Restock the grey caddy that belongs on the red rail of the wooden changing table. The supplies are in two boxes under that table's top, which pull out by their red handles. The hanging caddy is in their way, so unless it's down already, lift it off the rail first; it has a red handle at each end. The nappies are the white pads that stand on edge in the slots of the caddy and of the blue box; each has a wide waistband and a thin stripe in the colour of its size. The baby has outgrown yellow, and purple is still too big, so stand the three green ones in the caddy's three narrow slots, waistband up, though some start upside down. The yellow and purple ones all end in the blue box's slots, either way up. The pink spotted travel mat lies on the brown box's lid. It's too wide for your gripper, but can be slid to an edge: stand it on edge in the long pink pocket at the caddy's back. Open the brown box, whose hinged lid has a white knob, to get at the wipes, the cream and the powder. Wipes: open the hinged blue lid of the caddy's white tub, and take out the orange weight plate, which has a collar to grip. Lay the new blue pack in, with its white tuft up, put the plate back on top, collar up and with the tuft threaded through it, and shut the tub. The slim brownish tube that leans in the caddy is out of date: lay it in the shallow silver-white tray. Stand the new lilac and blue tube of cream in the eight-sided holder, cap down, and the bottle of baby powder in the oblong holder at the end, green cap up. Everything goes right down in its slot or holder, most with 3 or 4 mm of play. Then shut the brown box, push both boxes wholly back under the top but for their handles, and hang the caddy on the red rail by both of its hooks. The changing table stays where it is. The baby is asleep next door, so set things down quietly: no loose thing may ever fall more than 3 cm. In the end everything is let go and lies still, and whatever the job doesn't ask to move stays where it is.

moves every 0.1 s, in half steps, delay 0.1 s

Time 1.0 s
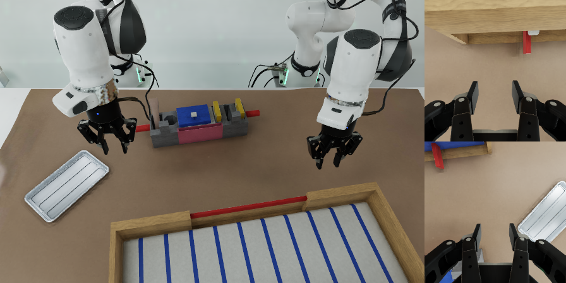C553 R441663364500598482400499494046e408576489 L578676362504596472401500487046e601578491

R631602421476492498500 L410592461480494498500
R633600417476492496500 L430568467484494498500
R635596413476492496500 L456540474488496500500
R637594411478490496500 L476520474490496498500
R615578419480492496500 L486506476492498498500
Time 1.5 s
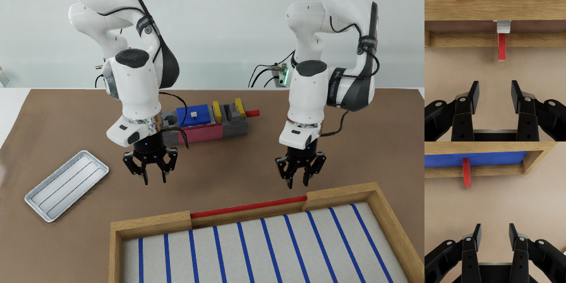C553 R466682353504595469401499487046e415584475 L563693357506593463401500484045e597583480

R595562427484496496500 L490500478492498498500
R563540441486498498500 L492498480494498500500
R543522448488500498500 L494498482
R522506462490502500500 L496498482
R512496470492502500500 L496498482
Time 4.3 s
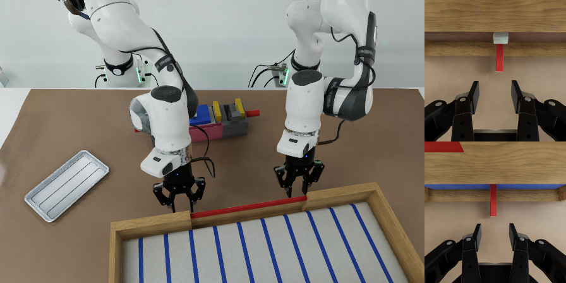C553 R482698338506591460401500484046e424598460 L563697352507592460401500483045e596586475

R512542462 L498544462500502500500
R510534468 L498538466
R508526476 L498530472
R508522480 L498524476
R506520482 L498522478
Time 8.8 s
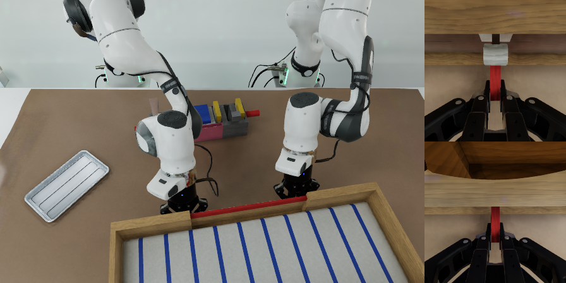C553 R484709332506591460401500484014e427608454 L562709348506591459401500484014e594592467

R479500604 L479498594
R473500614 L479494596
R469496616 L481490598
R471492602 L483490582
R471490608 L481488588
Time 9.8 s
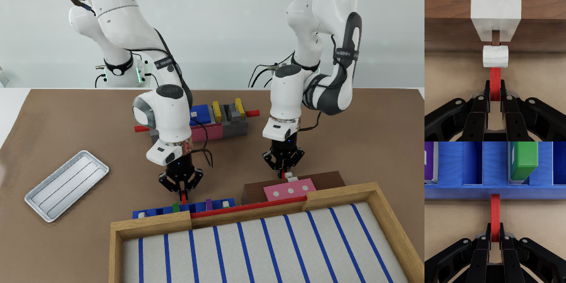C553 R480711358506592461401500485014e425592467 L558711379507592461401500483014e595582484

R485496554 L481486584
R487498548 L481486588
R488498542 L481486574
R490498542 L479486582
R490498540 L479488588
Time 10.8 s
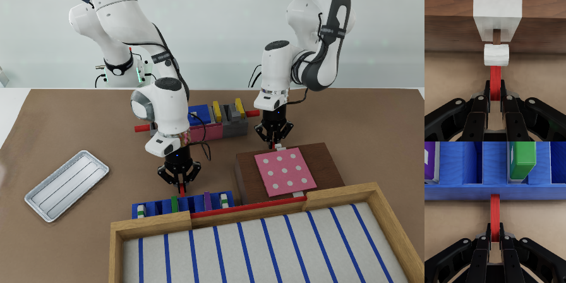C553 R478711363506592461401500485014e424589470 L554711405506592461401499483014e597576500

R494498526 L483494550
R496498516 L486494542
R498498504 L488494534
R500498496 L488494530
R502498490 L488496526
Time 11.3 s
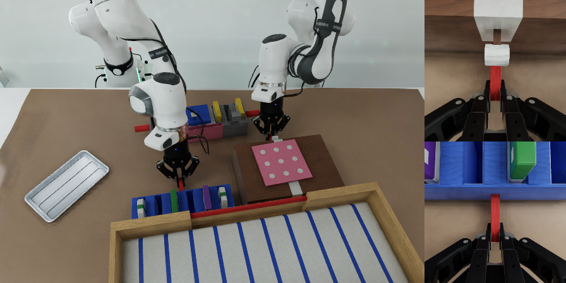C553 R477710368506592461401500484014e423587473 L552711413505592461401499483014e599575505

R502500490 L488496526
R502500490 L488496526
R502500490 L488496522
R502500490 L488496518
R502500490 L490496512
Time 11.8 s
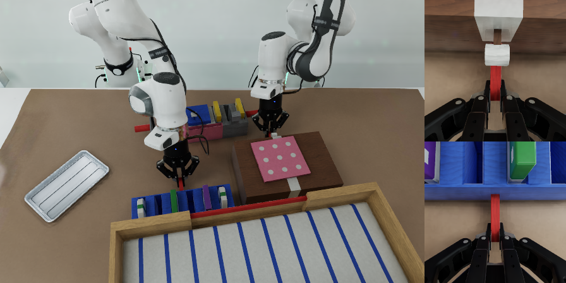C553 R477710368506592461401500484014e423587473 L552711416505592461401498483013e599574507

R502500490 L490496510
R502500490 L490496508
R502500490 L490496508
R502500490 L490496506
R502500490 L492496504
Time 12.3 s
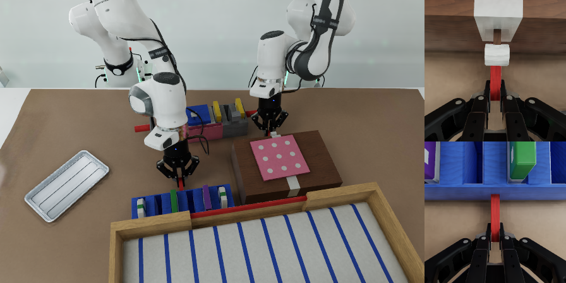C553 R477710368506592461401500484014e423587473 L551711417506592461401499483013e599574508

R502500490 L496496500
R502500490 L498496498
R502500492 L498496496
R502502492 L498496494
R502504496 L498496494
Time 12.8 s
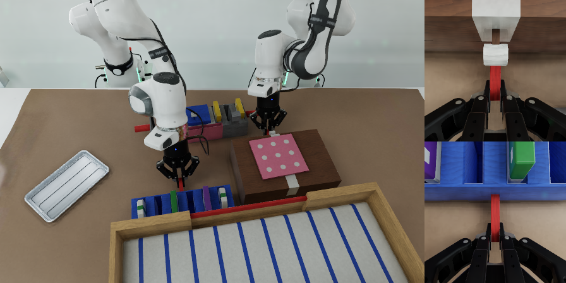C553 R477710367506592460401500484014e423587473 L551711418507592461401500483013e599574508

R502504498 L498496494
R502506500 L498496494
R500506502 L498496494
R500506502 L498496494
R500506504 L498496494
R500506504 L500496494
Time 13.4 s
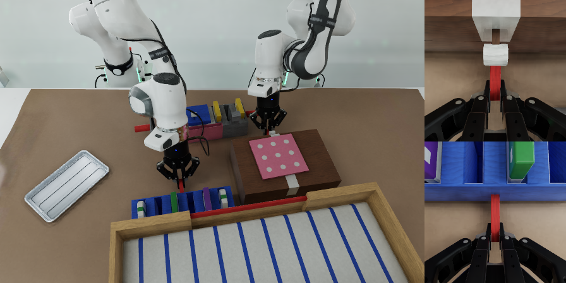C553 R478710366506591460401500484014e423587472 L551711418507592461401500483013e599574508

R500506504 L500496494
R500506504 L500496494
R500504504 L500496494
R500504502 L500496494
L500496494
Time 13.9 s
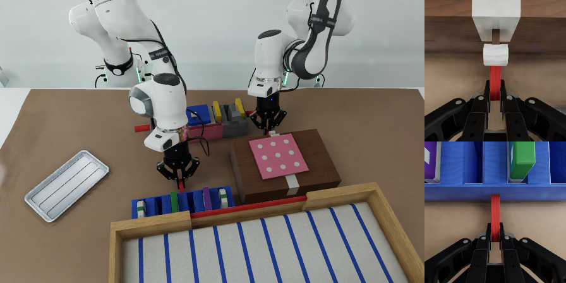C553 R478710366506591460401500484014e423588472 L551711418507592461401500483013e599574508

L500496494
L500496494
L500496494
L500496496
L502498496
hold
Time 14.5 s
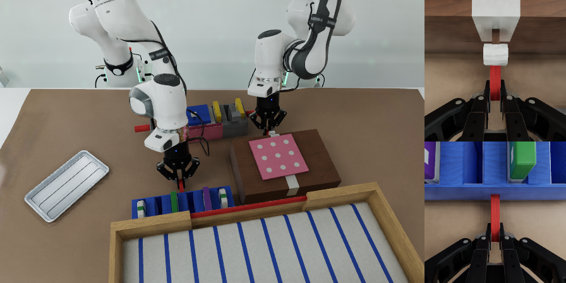C553 R478711366506592460401500484014e423588472 L550710417506592461401500483013e599574508

hold
hold
R500498502500500498527 L502500498498500498527
R500498502500500498527 L502500498498500498527
R500498502500500498527 L502500498498500498527
R500500504500500500516 L504504502500500498518
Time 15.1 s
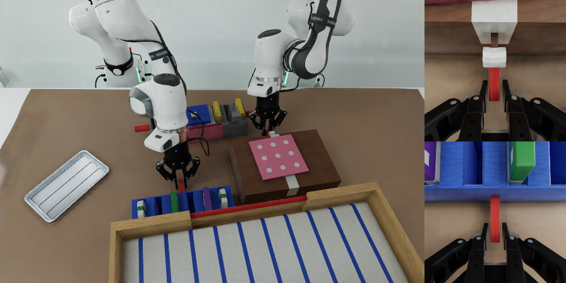C553 R478710366506591460401500484031e423588472 L550709416506591460401499483028e599574508

R500502506 L506512510502500498505
R500502508 L506516512
R500502506 L504516512
R498502506 L504516512
R498502506 L502514510
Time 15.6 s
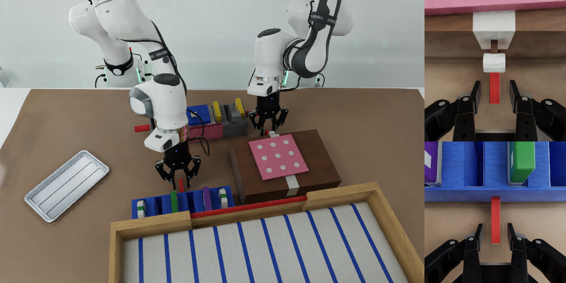C553 R478710366506591460401500484041e423588472 L550709416507591459401501484040e599574509

R498502506 L500510508
R498502506 L498506502
R498502506 L496504500
R496480514 L494480508
R496458524 L492458518
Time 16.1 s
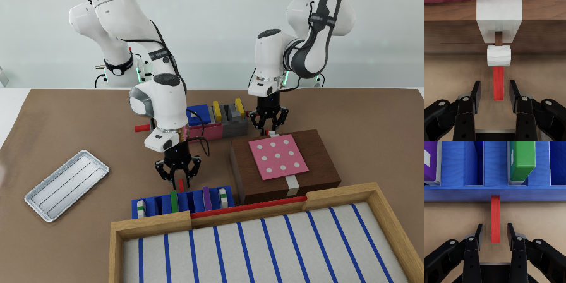C553 R478710366506591460401500484041e423587472 L551710417508591460401501484040e599574510

R492424538502500498500 L488426528500502502500
R485394554504502496500 L488396538500508500500
R469386568514508486500 L490390524502522496500
R457390578522510476500 L492398510506536494500
R449404581528512470500 L492416492510546492500
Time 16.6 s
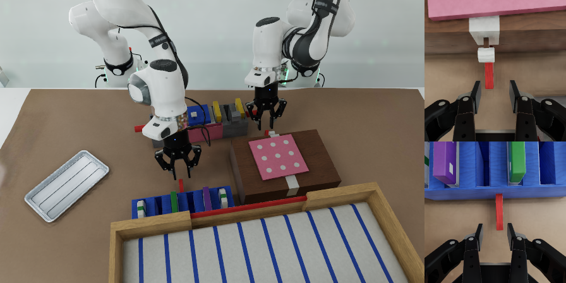C553 R478699370510592462401506487041e419582479 L548699419506592461401502489040e603573517

R445416581530514466500 L488436480514550492500
R449424579530514464500 L480446468516552492500
R457428580530514462500 L472450462516552492500
R461432580530514462500 L468454458516554492500
R463436582530514460500 L464460456516554492500
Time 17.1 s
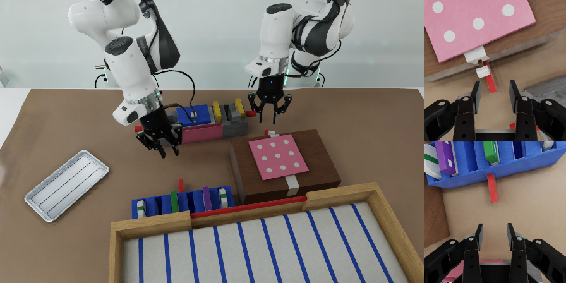C553 R470685381528593478404529501041e411575493 L547688415500594466402507519040e609573520

R461442584530514460500 L463470452518554490500
R459446584528514458500 L461478448518554490500
R457452586528514456500 L457486442518554490500
R459456588528514456500 L455490440518554492500
R459464590528514454500 L455496436518554492500
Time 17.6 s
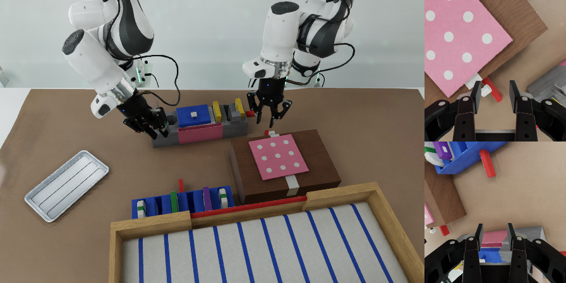C553 R462678393548588492415548520041e406572503 L543682407496597474415510551040e607574513

R459468592526514454500 L455498436518554492500
R461474592526516454500 L453498433516554492500
R463478590525516452500 L453498433516554492500
R465482588525516452500 L451498433516556492500
R465486586523516450500 L451498433518556492500
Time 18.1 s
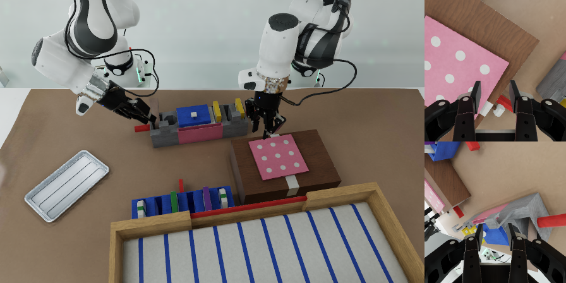C553 R452678409569573504433561543041e401571510 L538682395496599485439509579040e597576501

R467492582523518450500 L451496431518556492500
R469494578523520450500 L451496429516554492500
R471500574523520450500 L451498429516554494500
R471504568523520450500 L453502429516554494500
R473510560521520452500 L461518442514544498500
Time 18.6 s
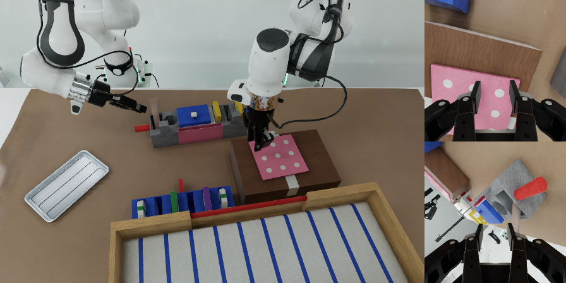C553 R445681423584555507453564561041e398571511 L533682386500600494465506594040e587580491

R476514546518520456500 L465530454512534500500
R482514532514516462500 L468536470510524502500
R486512520510514466500 L472530484508516504500
R490508510506512470500 L476522492506510506500
R492502502502512476500 L478510496506506506500
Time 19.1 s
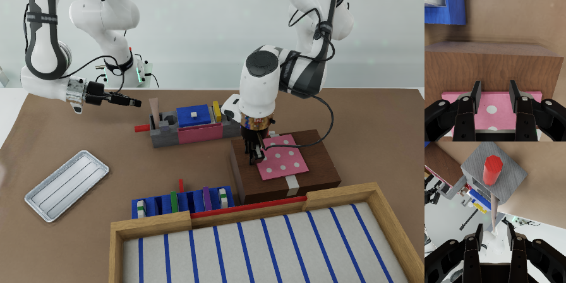C553 R439687435593535506472561575041e396571506 L530690379504600499481502598040e580586482

R494498498500510478500 L480506496504506508500
R494494496498510480500 L478506496504506508500
R498490492496510482500 L478504496502506508500
R498490490494510484500 L478508496502506508500
R498488490494508486500 L478512494502506508500
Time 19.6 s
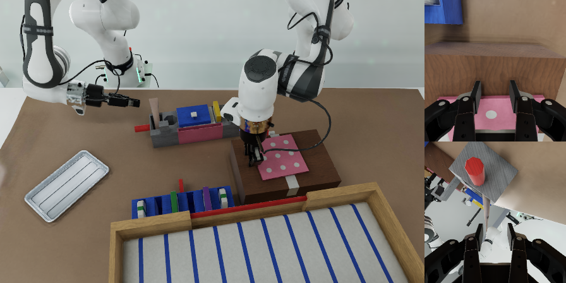C553 R438689437595530505478559578041e395572500 L530691379504600499481501598040e580587481

R500486488494508488500 L478518494502506508500
R500484486492508488500 L478524494502504508500
R500484486492506488500 L478524494502504508500
R500484486492506488500 L478524494502504508500
R500484484492506490500 L478524494502504508500
R498490486492506492500 L478524494502504508500
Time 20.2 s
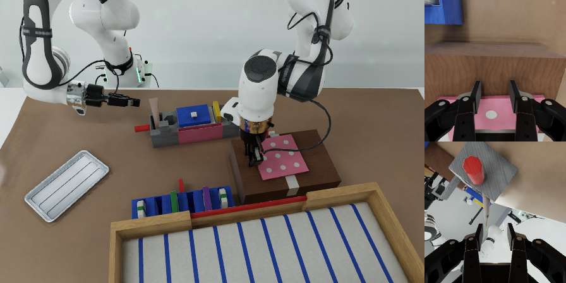C553 R438688437596527504480559578041e395573499 L530691379504600499482501598040e580587481

R500494490496504494500 L478524494502504508500
R500496496 L478524494502504508500
L478524494502504508500
L478524494502504508500
L478524494502504508500
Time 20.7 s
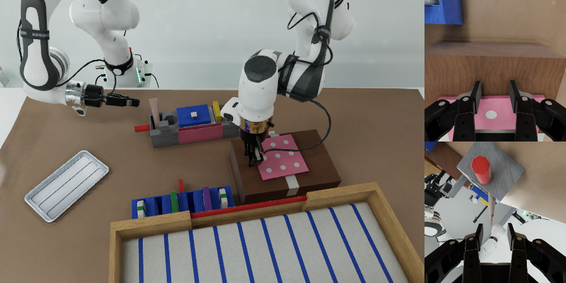C553 R438687436597524501484562577041e395573498 L530691379504600499482501598040e580587481

L478524494502504508500
L478524494502504508500
L478524494502504508500
L478524494502504508500
R520502496 L478516494502504508500
R542506494500502502500 L478508494502504508500
R562510497 L480502492502504508500
R578518503 L480494492502504508500
R572524509 L480494492502504508500
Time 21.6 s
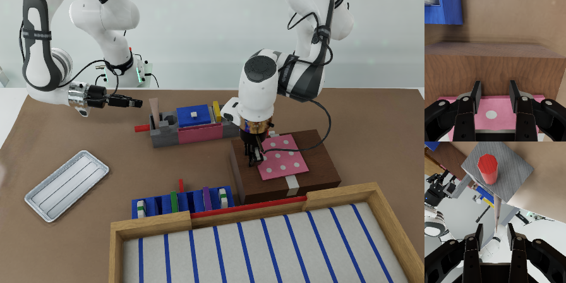C553 R442687434598522499487562577041e395573498 L530691379504600499482501598040e580587481

R560526511500498506500 L480494492502504508500
R542522510500498506500 L478494492502504508500
R530520508 L478494494502504508500
R522520508 L490496496502504508500
R518518508 L506498498502504504500
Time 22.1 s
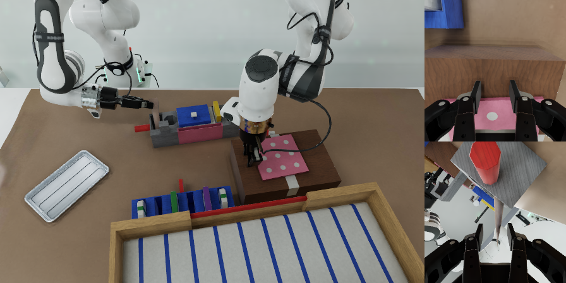C553 R451688434598522500486562577041e398573497 L529690379502600500482501598040e580587481

R514518508 L522500502
R512518508 L528500504
R510518508 L534500510
R510516508 L540500516
R510516508 L548500523
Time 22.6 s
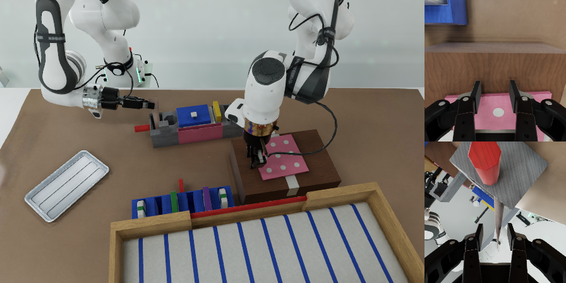C553 R452688434598522500486562577041e398573497 L532690377501600500483500599040e581587480

R510514508 L554498527
R506508506 L560494531
R502502502 L564494533
L566494533
R498496498 L566494533
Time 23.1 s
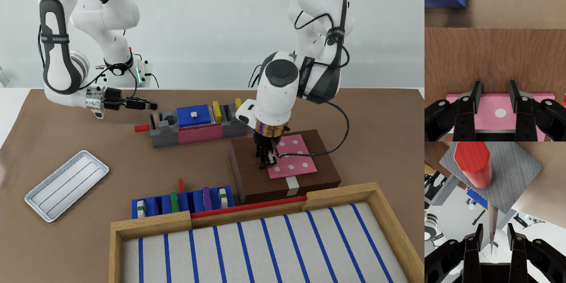C553 R453691435597524501484562577041e398573497 L539691378501600501483499599040e583585481

R498496498 L566496533
R498496498 L566494531
R498496498 L566496531
R498496498 L566494531
R498496500 L566496531
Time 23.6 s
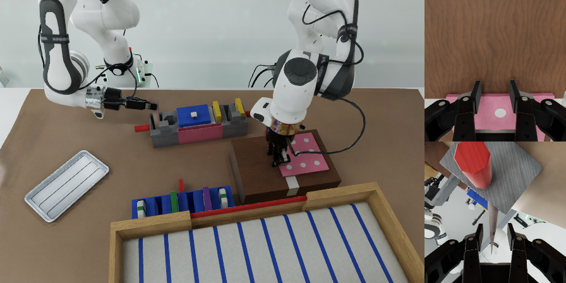C553 R453691435597524501484562577041e398573497 L549691379500600502483498598040e588583484

L568496531
L568496531
L568496531
L562494531
L554494529
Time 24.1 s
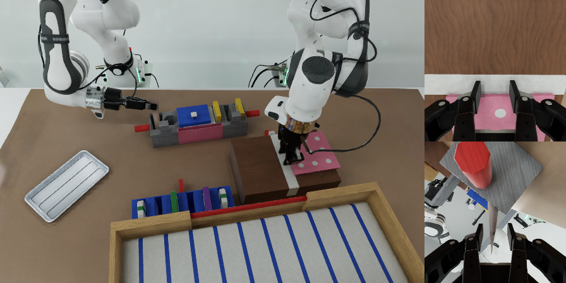C553 R453691435597524501484562577041e398573497 L558691381500600502482498598040e591581486

L548494527
L544496526
L536496524
L528498522
L522496522
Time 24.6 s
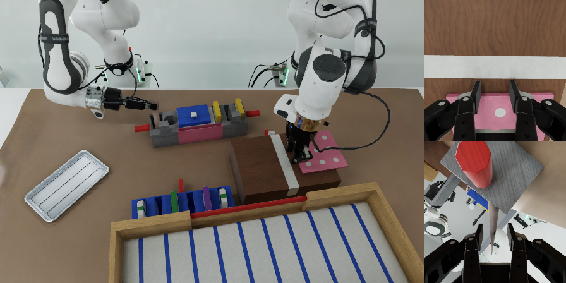C553 R453691435597524500484562577041e398573497 L563691382499600502482498598040e593580488

L520496520
L516474520
L512452518
L524434524504484518500
L536424532514466534500
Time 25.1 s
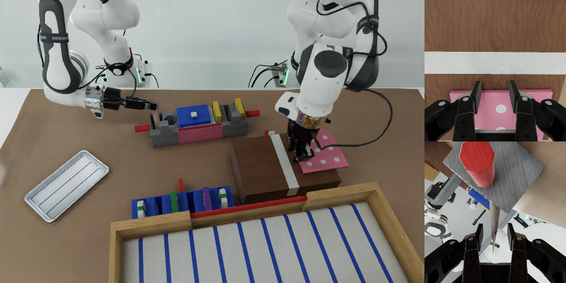C553 R453690435597524500484562577041e398573497 L564687382499600500483500598040e596579490

L554434539525448554500
L568446539531440566500
L572462539533436574500
L570474539533434576500
L564484541533432576500
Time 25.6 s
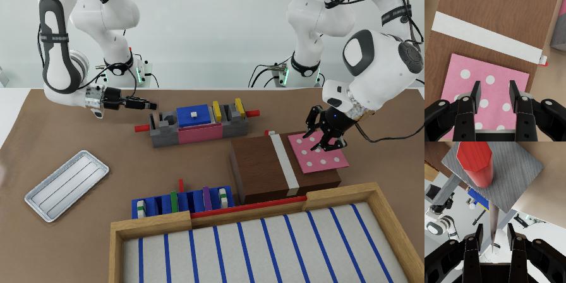C553 R453690435597524500484562577041e398573497 L575677385462592508455474586040e603577494

L558488543533432576500
L556490541533432576500
L556492539531432578500
L558498537531432578500
L560504533531432578500
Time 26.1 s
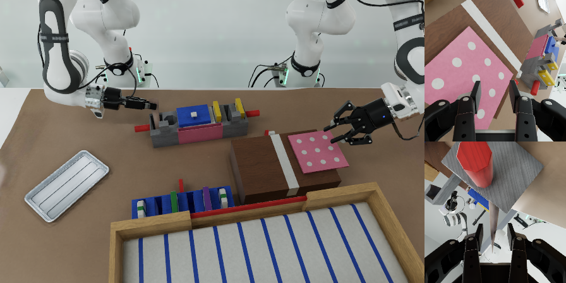C553 R453690435597524500484562577041e398573498 L588674390422562497446434553040e610577494

L562512529533432578500
L562518525533432578500
L562522523535432580500
L562526523535432580500
L554542519533440572500
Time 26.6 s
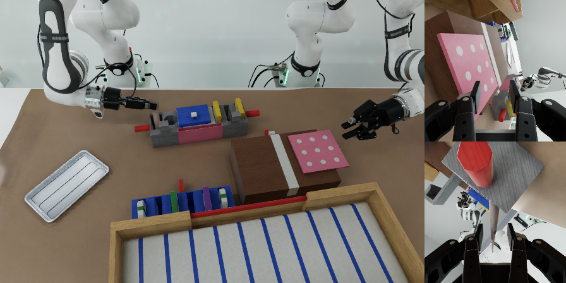C553 R453690435597524500484562577041e398573498 L603677395409518462474405516040e615580489

L546556517529448562500
L528560510522468542500
L514558504514482528500
L504544498508492516500
L500532496504496510500
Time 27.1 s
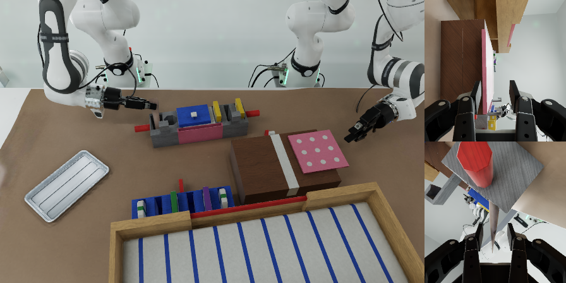C553 R453690435597524500484562577041e398573498 L609686398417503444496400501040e617584480

L498518494502498506500
L500506494
L500498492
L500496492
L500498494
L500498494
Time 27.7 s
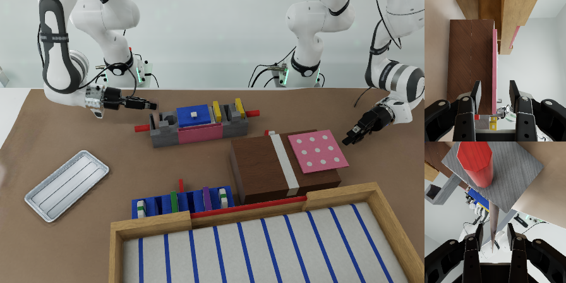C553 R453690435597524500484562577041e398573498 L609690398417502444498400499040e617586476

L500500496
L500502496
hold
hold
hold
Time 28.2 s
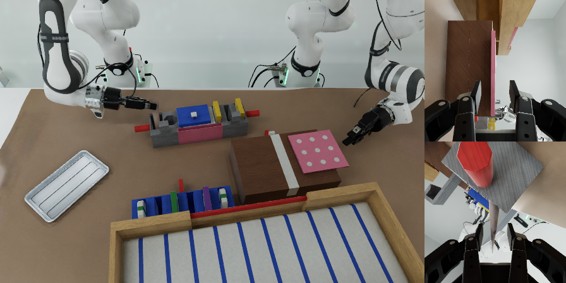C553 R453690435597524500484562577041e398573498 L609690397418500443500400500040e618587475

hold
hold
hold
R500500500500500500460 L480498490
R500500498500500500460 L460498482500498500500
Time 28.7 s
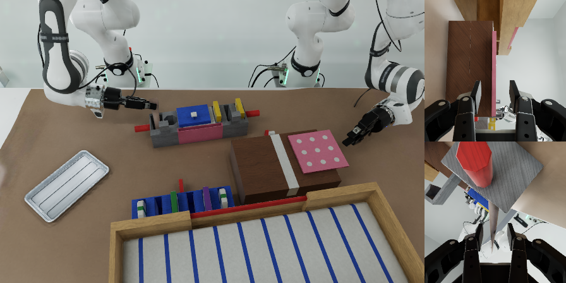C553 R453690435597524500484562577040e398573498 L609690397418500443500400500040e617587474

R500500498500500500462 L442498469
R500500498500500500478 L430502465502496498500
R500502500500500500493 L436504469
L446502477
L462498488
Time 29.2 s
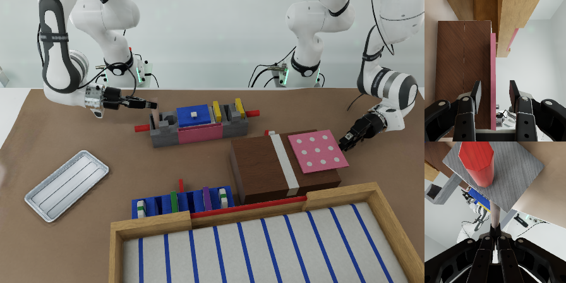C553 R453690435597524500484562577005e398573498 L600690391418498443501400501040e615588473

L474496494
L482496498
L484494500
R500480508 L486494502
R498456516 L488494504
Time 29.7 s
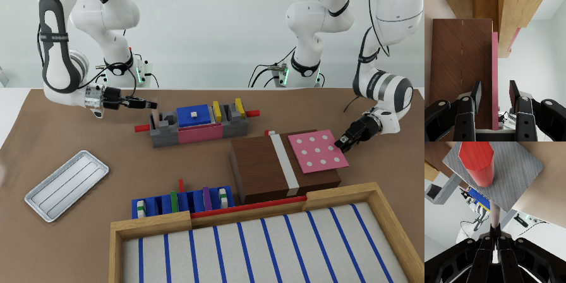C553 R453690435597524500484562577005e398572500 L597690389418498443501400501040e613588473

R496430526 L490494504
R494406534 L492494504
R494392538 L492492506
R494384538 L494492506
R476402514494504510496 L498492506
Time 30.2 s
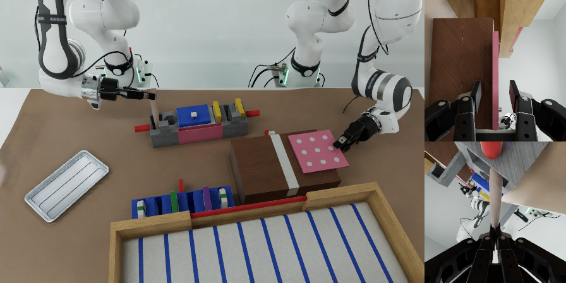C553 R452680439597525502483560578005e397571512 L596690388418500442499400500040e613587474

R458422488492502522496 L502496506
R427452441488502542496 L504500502
R405474401483500560496 L504502500
R389486367481498572496 L502504498
R386492351481496578496 L500504498
